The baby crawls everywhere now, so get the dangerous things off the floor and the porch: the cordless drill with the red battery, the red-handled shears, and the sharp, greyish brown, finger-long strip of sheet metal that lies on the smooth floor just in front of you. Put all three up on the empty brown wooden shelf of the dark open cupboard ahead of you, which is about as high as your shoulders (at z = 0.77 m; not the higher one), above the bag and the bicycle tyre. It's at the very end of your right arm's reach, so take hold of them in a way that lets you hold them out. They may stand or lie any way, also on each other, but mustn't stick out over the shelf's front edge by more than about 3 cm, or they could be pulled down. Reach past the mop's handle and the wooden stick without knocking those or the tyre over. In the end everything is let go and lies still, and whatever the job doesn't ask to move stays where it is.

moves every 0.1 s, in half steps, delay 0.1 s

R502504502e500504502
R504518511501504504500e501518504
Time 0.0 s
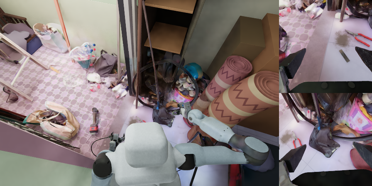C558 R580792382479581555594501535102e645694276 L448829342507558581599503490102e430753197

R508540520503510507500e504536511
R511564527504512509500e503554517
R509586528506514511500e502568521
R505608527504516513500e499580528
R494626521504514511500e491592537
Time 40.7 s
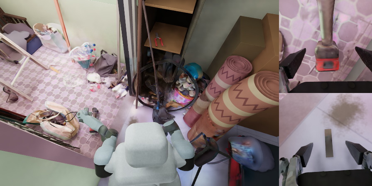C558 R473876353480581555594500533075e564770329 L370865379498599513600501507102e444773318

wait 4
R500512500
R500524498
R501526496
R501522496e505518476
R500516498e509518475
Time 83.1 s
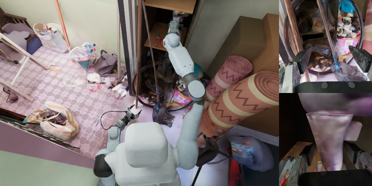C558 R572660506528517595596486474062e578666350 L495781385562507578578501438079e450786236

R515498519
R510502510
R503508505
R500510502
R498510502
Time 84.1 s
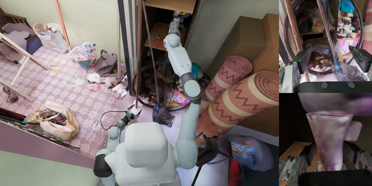C558 R574664508529517594595486473062e575669352 L495781385562507578578501438079e450786236

R498504502
R496504501
R496504501
R498504502
R498504502
R498504502
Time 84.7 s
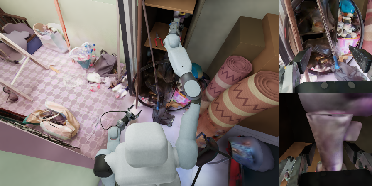C558 R574664508529516594595487473062e575669352 L495781385562507578578501438079e450786236

R498504502
R498504502
R498504502
R498504502
R498504500
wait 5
R498502500500500502531
R498502500500500502531
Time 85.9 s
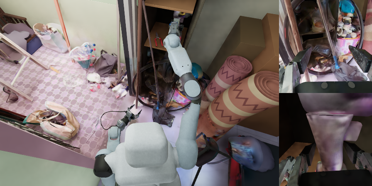C558 R574663508529516594595487473064e575669352 L495781385562507578578501438079e450786236

R498504500500500500527
R504502501500500500510
R504502501
R504502501
R504502501
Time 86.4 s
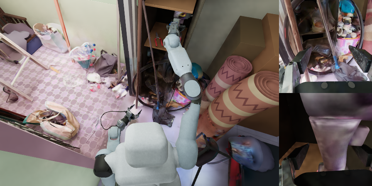C558 R573664508528516595596488474091e577669351 L495781385562507578578501438079e450786236

hold
R491502472
R483502442
R468500433
R456502432
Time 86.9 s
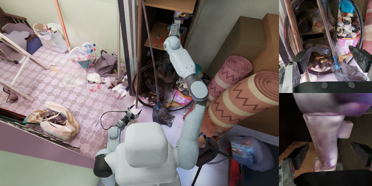C558 R574663499530516594595488471091e585666347 L495781385562507578578501438079e450786236

R458504431
R466500434
R466500432
R467502430
R468502433
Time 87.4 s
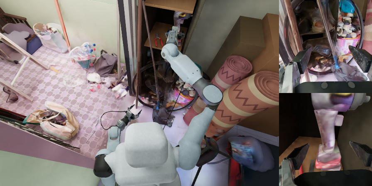C558 R568664482530516594595488472091e598663340 L495781385562508578578501438079e450786236

R468500433
R470500431
R470500435
R477500459
R482500468
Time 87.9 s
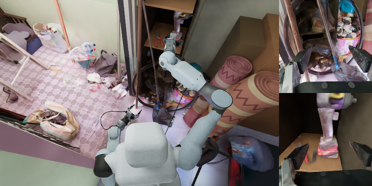C558 R563664468529516594595488473091e604661334 L495781385562508578578501438079e450786236

R488502467
R486500467
R487500473
R488500479
R491502482
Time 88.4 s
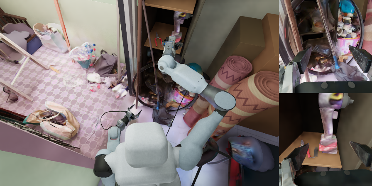C558 R560664461529516594595488473091e607660332 L495781385562508578578501438079e450786236

R492502486
R494500487
R494500489e498486491
R494500489e498484491
R494502489
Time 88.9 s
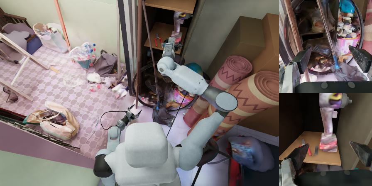C558 R560663458529516594596488473091e607659331 L495781385562508578578501438079e450786236

R493504493
R496504497
hold
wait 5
R498500500501500496500e498496498
R496496501502494488500e502492490
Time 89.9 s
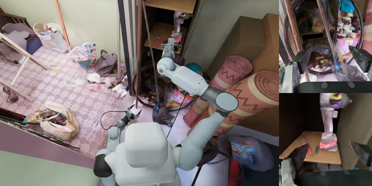C558 R559664457529516594595487473091e608657329 L495781385562508578578501438079e450786236

R491494502504488478500e508484481
R494502501502484470500e512478470
R494516499499478461500e516474460
R499536494497476453500e520470451
R511564484489476449500e521470445
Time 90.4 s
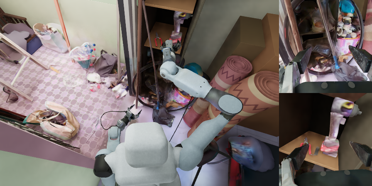C558 R556665457515507599591460490091e610653321 L495781385562508578578501438079e450786236

R521596474480474447500e522470437
R540622461473476448500e525474432
R560650444467480451500e525478432
R573670427458482453500e523482431
R587678409453484458500e523486431
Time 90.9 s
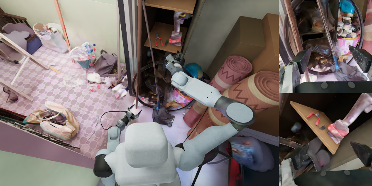C558 R563693448500526596566428520091e616647307 L495781385562508578578501438079e450786236

R594676392452488464500e523490433
R594670382453492471500e520494439
R587654376454494477500e519498445
R576632380458496484500e515500452
R561604396466498487500e513502462
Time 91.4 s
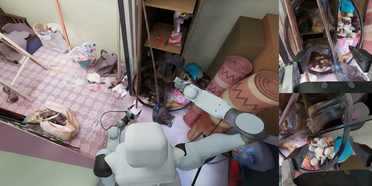C558 R586738417503566575540430560091e621645292 L495781385562508578578501438079e450786236

R544576419475500491500e510502471
R524544450485500495500e505502483
R510518478494500499500e503500493
R505502495
hold
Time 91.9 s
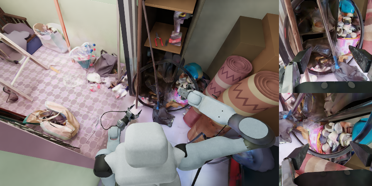C558 R592749406505574567537437568091e622645287 L495781385562508578578501438079e450786236

hold
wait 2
R498506500498498498500e497498506
R489520494493492497500e493496515
R479538484483484493500e486492528
R472556474476478487500e480490541
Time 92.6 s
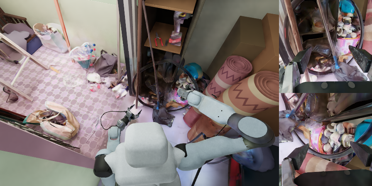C558 R590752405504577564533439572091e621645289 L495781385562508578578501438079e450786236

R468572463470472484500e473490556
R467588449463466483500e467492565
R474596434455462479500e463496574
R485598418450460474500e460502582
R500596406446458471500e457510587
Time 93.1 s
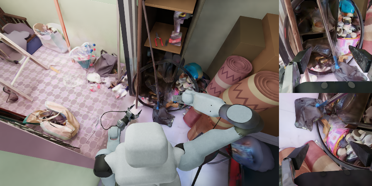C558 R583772391503593535500465594091e614643303 L495781385562508578578501438079e450786236

R511588400443456469500e454518591
R526576399444458465500e454528593
R537560405446458463500e454534589
R543544413446460463500e454540583
R546528429452464464500e457544575
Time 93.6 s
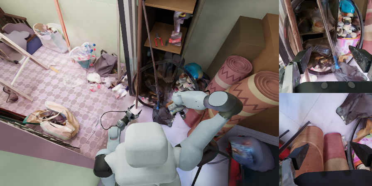C558 R591792362533594487458526587091e602650326 L495781385562508578578501438079e450786236

R545516448457466467500e461544566
R538506460465470471500e465542554
R531502475472476476500e471536543
R521500486481482482500e479530533
R511500496490490490500e488518520
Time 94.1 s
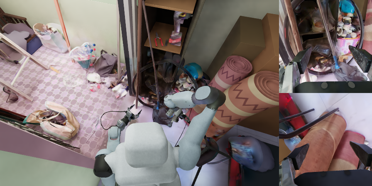C558 R601793352559576473450561562091e594658339 L495781385562508578578501438079e450786236

R500502498494496497500e494508509
hold
hold
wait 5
R503504507500496500500e496500501
R508516520500484502500e488502508
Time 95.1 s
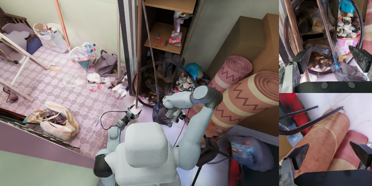C558 R601793353561575474449563559091e591660342 L495781385562508578578501438079e450786236

R514534535497468506500e475504514
R514550541492454509500e463508521
R511562537484444511500e454512526
R506568522473436511500e445516530
R505572497463434511500e439520531
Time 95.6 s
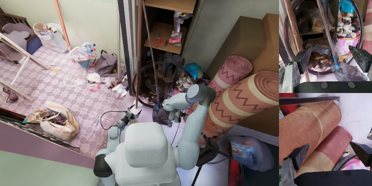C558 R602807364561579494424560523091e582663346 L495781385562508578578501438079e450786236

R507568465453438511500e435524530
R515558434443444509500e432524526
R528538410436450506500e432526524
R544516397435460500500e435528520
R555492394438468492500e440528517
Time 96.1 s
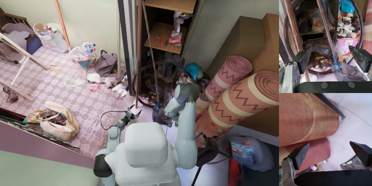C558 R605820348558579482424545454091e566668353 L495781385562508578578501438079e450786236

R559474403443476489500e447526512
R555464417453484489500e455522510
R546464442466490487500e466516506
R530474463479496492500e481512504
R511492486493500497500e494504501
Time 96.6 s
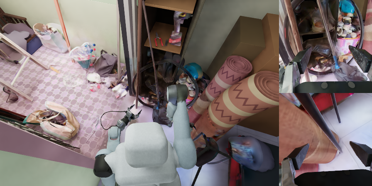C558 R616813330568564464436529429091e555673355 L495781385562508578578501438079e450786236

R505496497
hold
hold
hold
R514514490500500500494
R525524486500500500494
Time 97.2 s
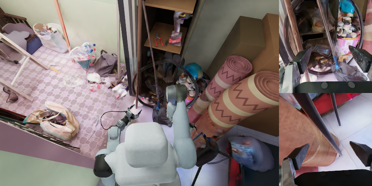C558 R618813329569563464436529429090e557674355 L495781385562508578578501438079e450786236

R530524483500500500487e568522505
R518514491500500500487e577508501
R506514489500502502487
R507516495500500502487
R514514492500500500487e543512498
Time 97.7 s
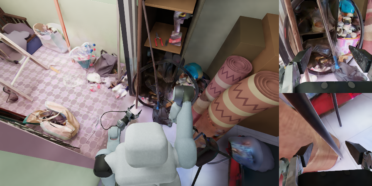C558 R622817326569563464436529428070e567678356 L495781385562508578578501438079e450786236

R513512494500502500487e547510497
R505512493500502502490
R505510497502500500494
R507508495
R507508493e519508498
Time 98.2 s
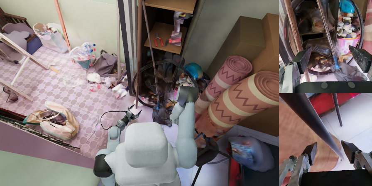C558 R624820325569563464436529429056e573680356 L495781385562508578578501438079e450786236

R509506494e521506498
R503504496500500502494
R500502500500500500494
R500500498500500500487
R500500500500500500487
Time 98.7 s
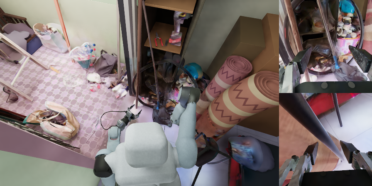C558 R626820325569563464436529429048e576681356 L495781385562508578578501438079e450786236

R500500500500500500487
R500500498500500500487
R500500498500500500487
R500500500500500500487
R500500500500500500487
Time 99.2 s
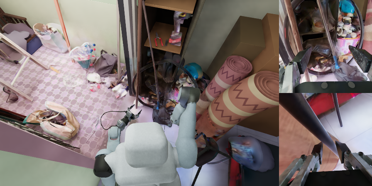C558 R626820325569563464436529429028e575681356 L495781385562508578578501438079e450786236

R500500500500502500487
R500500498500502500487
R500500498500500500494
R500500498500500500494
R500500498500500500494
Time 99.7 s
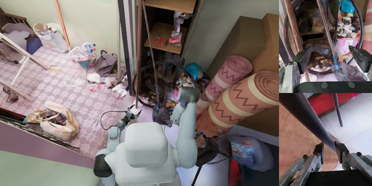C558 R626820325569563464436529429026e575681356 L495781385562508578578501438079e450786236

R500500500500500500504
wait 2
R496500501
R489500502
R485500503498500498500
R485500505
R491500504
R493500505
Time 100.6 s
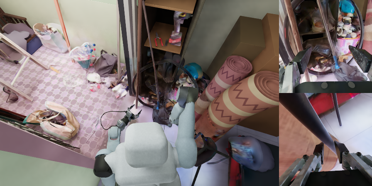C558 R623820325569563464436529429025e573682357 L495781385562508578578501438079e450786236

R493500507500500498500
R493500507
R492500509e506506501
R492500509498498498500e506506501
R494500509
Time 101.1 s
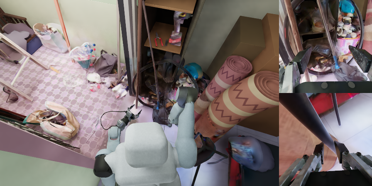C558 R621820325569562463436530430025e572682357 L495781385562508578578501438079e450786236

R498500508
R500500508
R500500508
R500500508
R500500508
R500500508
R500500508
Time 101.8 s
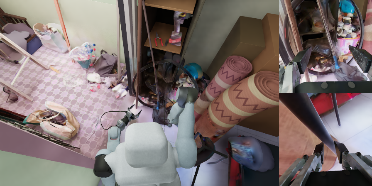C558 R621820325570561463436530429025e573683357 L495781385562508578578501438079e450786236

R500500508
R501500506
R501500506
R501500504
R501500504
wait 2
R500500502502500500539
R500500502502500500539
R499500494500502500530
R499500485496502499511
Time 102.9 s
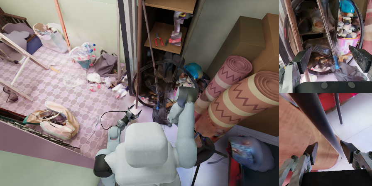C558 R621820328570562465437531429061e572682357 L495781385562508578578501438079e450786236

R498500487
R500500492
R499500494
R499500496
R477490514510508500500
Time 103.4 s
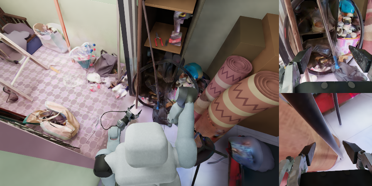C558 R621821327570561464437530429063e571682357 L495781385562508578578501438079e450786236

R455482532519514498500
R463486536516508499500
R463488534515508499500e508478491
R461484531516512499500e516478491
R457488534516512501500
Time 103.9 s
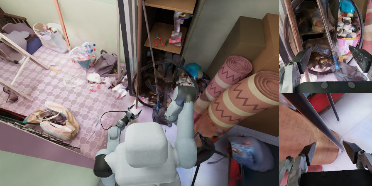C558 R612817333567565464430541441063e569677356 L495781385562508578578501438079e450786236

R475492524510506500500
R481494523508502500500e517492495
R480492521508506500500e526494493
R476494518508506502500
R480496519508504500500
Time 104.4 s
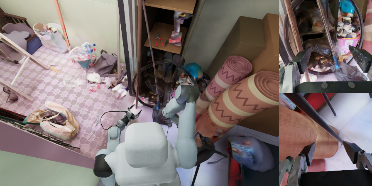C558 R606815337566567465427545449063e572674354 L495781385562508578578501438079e450786236

R485496515508504500500
R489496514506502501500e525498495
R489496512e534500494
R486498508504504501500
R486498510
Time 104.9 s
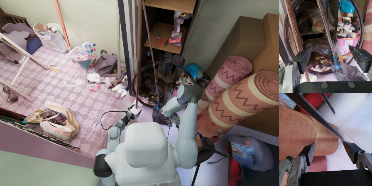C558 R604814339565568466426547453063e574673354 L495781385562508578578501438079e450786236

R491498513504502499500
R494498509e517500497
R497498507e521502496
R496502501
R496502501
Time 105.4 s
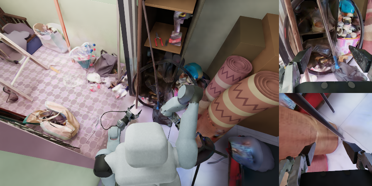C558 R603813340565568467426549454063e575673353 L495781385562508578578501438079e450786236

hold
hold
hold
hold
hold
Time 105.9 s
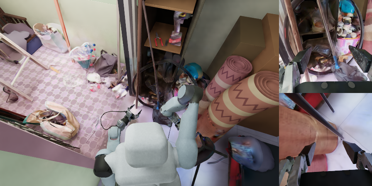C558 R602813340565568467426549454063e575674354 L495781385562508578578501438079e450786236

hold
hold
hold
hold
hold
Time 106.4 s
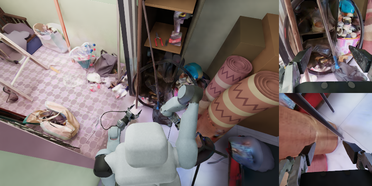C558 R602813340565568467426549454063e576674354 L495781385562508578578501438079e450786236

hold
hold
hold
hold
hold
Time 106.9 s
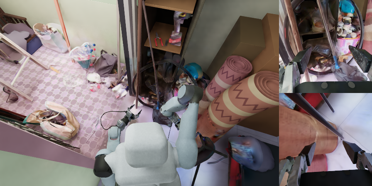C558 R602813340565568467426549454063e576674354 L495781385562508578578501438079e450786236

done
